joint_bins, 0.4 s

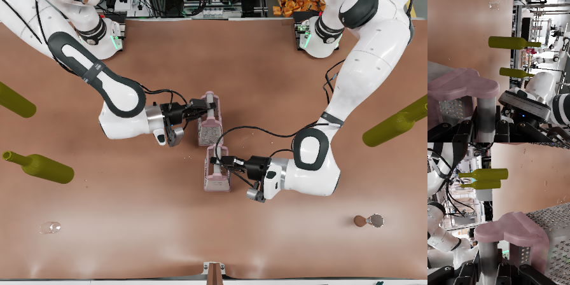R joints -14 36 51 -111 67 129 -34, 446 3 264, -29 92 -26, 1 -27 -96, 23. L joints -5 54 -31 -68 -52 115 13, 637 15 267, -25 -91 -34, -1 -34 94, 23. Camera 832 8 1061, -31 0 -95, 1 100 0

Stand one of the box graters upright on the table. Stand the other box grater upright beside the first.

130 132 127 130 127 130 127 0 123 137 129 140 130 127 126 0
